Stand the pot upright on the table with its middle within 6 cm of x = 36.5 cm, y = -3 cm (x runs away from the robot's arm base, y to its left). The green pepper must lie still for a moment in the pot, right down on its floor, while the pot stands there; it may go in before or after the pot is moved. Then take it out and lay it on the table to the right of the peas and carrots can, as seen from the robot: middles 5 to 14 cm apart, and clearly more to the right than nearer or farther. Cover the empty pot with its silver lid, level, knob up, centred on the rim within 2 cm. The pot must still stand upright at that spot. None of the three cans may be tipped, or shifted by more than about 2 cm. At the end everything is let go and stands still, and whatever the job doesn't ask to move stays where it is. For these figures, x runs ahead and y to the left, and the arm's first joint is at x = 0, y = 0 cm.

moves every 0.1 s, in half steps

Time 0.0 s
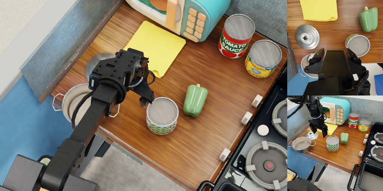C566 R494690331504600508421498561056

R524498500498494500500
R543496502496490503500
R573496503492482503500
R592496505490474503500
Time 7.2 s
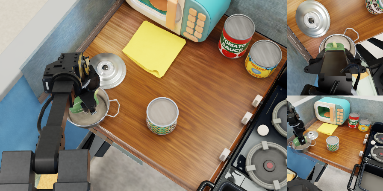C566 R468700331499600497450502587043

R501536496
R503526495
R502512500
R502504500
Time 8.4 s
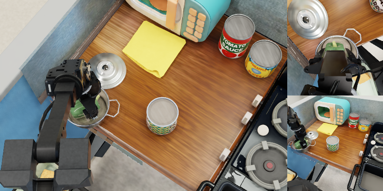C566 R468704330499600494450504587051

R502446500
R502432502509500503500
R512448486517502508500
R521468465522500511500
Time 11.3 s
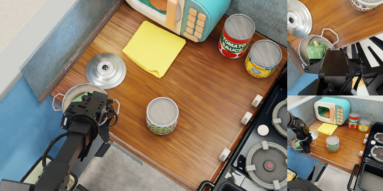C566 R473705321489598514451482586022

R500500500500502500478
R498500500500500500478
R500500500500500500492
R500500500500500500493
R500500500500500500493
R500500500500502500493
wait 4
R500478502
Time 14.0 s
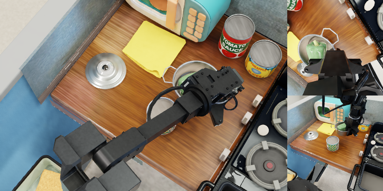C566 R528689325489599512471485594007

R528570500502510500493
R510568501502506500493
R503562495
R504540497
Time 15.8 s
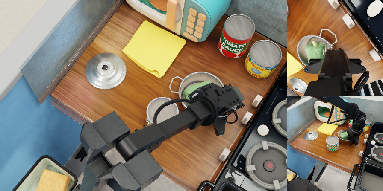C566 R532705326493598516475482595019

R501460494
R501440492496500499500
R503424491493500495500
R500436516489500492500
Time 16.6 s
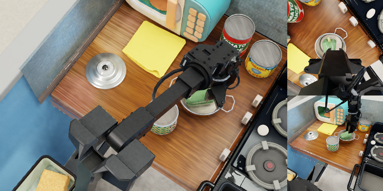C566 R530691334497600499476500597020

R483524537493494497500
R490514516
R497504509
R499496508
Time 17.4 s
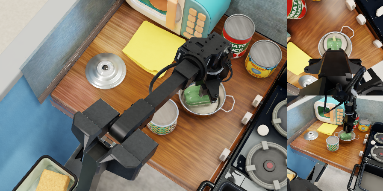C566 R529694336497600496475503597020

hold
hold
hold
R498502500500500500530
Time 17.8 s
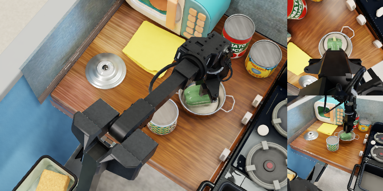C566 R529694336497600496475503597027

R496506499500500500530
R495514497500500500517
R497520494
R495528495
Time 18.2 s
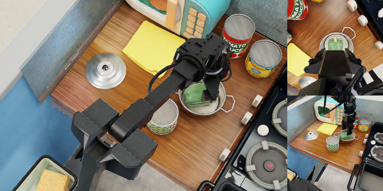C566 R529695337499600497475502597050

R495534495498498502500
R497538496
R497538496
R497534494
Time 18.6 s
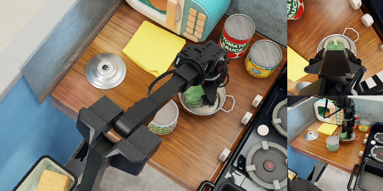C566 R529701337498600497475502597050

R497528494
R497518496
R497508496
R497504496
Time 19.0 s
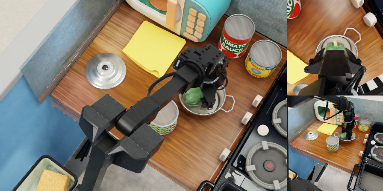C566 R529704337498600497475503597050

R497504496
R499504496
R497504496
hold
hold
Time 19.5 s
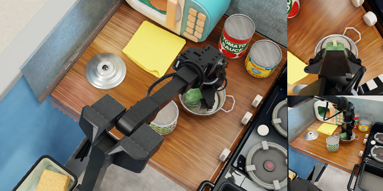C566 R528704336498600496475503597050

hold
hold
R500500500500498500460
R500500500500498500460
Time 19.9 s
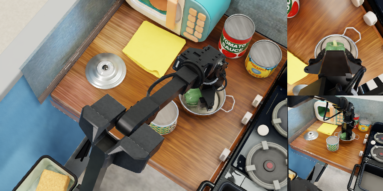C566 R528704336498600496475503597043

R500498500500500500460
R500500500500500500460
R500500500500500500460
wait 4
R500476500
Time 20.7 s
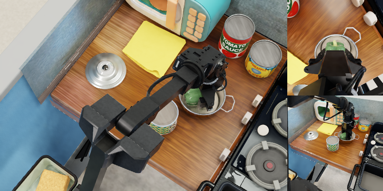C566 R528704336498600496474503597043

R500454500
R501432496
R503412495
R501422465505504495490
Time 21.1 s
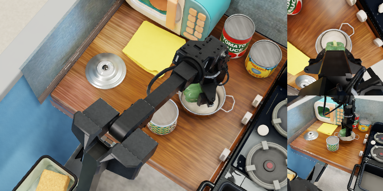C566 R527696335495600493474505596043

R497442436505506495490
R492470402502510498490
R489492386502514498490
R492526404502512498490
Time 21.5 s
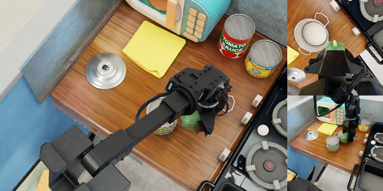C566 R525691316496600495479504598043

R496552430502510498490
R496564460500508500490
R499562482
R501548496
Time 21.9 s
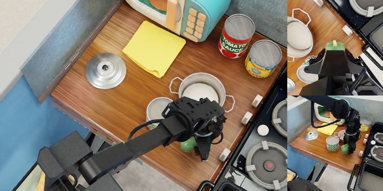C566 R524701309498600497483502599043

R497538496
R500518498
R502506498
hold
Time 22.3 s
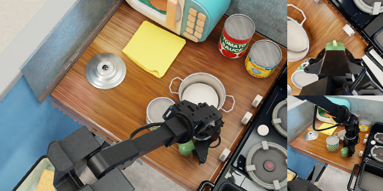C566 R524705309497600497483503598043

hold
R502500500500502500514
R502500498500502500514
R502500498500500500512
R502498500
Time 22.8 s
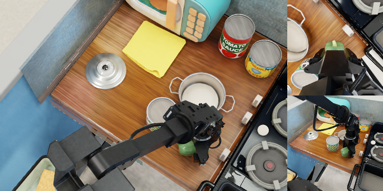C566 R524705309497600497483503599055

R500474500
R500452500
R495436507500494500500
R494420515501486496500
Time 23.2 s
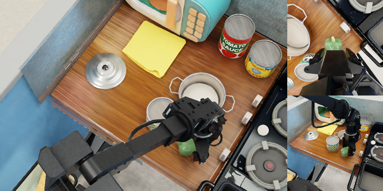C566 R523698308495600494482505598055

R467436539504474497500
R442454561504462497500
R419472581502446498500
R408482590502438498500
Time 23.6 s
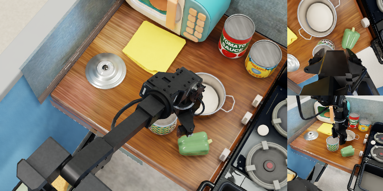C566 R514691318497600494461504592055

R401490594502432500500
R400494592500428500500
R400498590498430500500
R398500592498432500500
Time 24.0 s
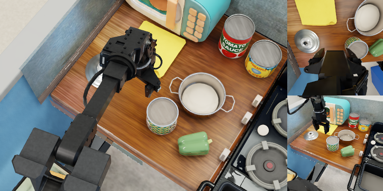C566 R494689338501600496419503559055

R405506583500442500500
R412512576498450500500
R435526554498464500500
R453540537498474500500
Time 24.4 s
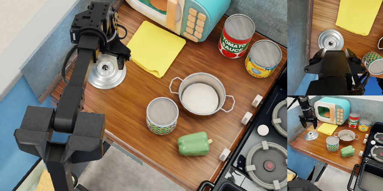C566 R480693350502600495405504532055

R474544516498486500500
R489540510500494500500
R496522501
R496508499
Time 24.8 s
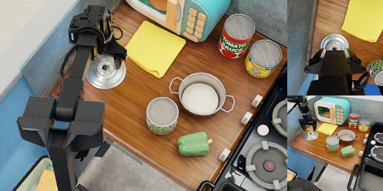C566 R478698353503600496404504529055

R496502499
hold
R496500499
R496500499
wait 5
R500520498
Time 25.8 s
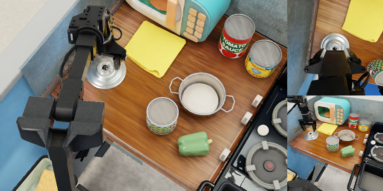C566 R478698353503600496404504528055

R497538496
R497540496
R499532496
R500516498
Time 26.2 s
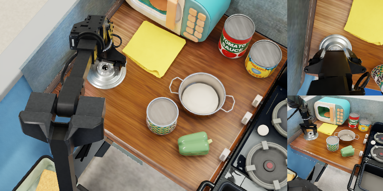C566 R478705353503600496404504527055

R500508498
hold
hold
R500500500500500500460
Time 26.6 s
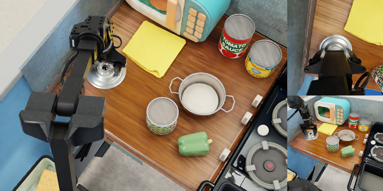C566 R478705353503600496404504527048

R500502500500500500460
R500502500500500500460
R500504498500500500464
R500504500500500500464
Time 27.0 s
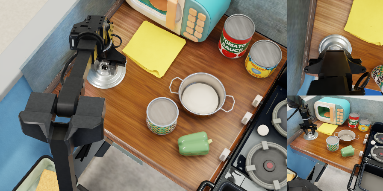C566 R478705353503600497404503527037

R500504500500500500464
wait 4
R502478500
R500456498
R518432495
R535418491
R571418487506502499490
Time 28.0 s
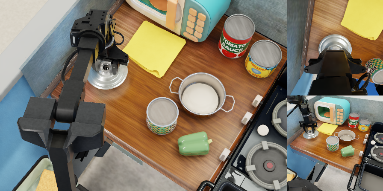C566 R481698349502600492403504524037

R604432477508504501490
R620452466506506499490
R624460463504508499490
R624462461504506499490
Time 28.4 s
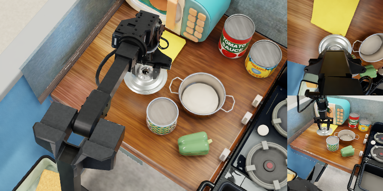C566 R503691342501600492403503524037

R624464461506506499490
R614470463504508499490
R604476466504508499490
R577492474
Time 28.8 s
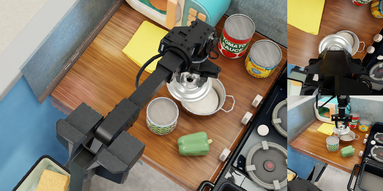C566 R524687336502600495403503526037

R556508480
R529516492
R512520498
R506508499
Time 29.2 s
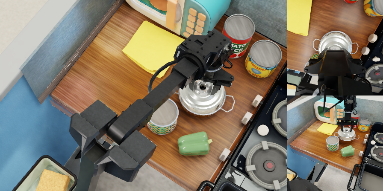C566 R529692334502600495404503527037

R504494499
R504490499
R504488499
R504488499
R504488499
R504490501
R502494500
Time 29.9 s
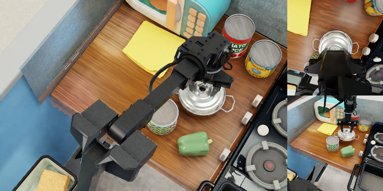C566 R529692334501600494404502527037

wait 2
R502514500
R500528500
R500526500
R500524498
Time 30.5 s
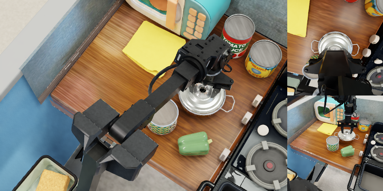C566 R529695334502600496404503527037

R500514500
R500506500
R500504500
R500506500
R500504500
R500504500
R500504500
hold
R500502500500500500520
R500502498498500500520
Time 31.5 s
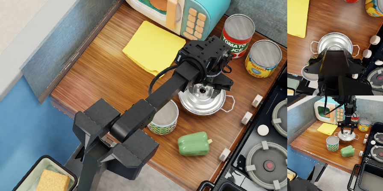C566 R529696334502600496404503527046

R500502500498500500517
R498500498
R498480500
R498462500
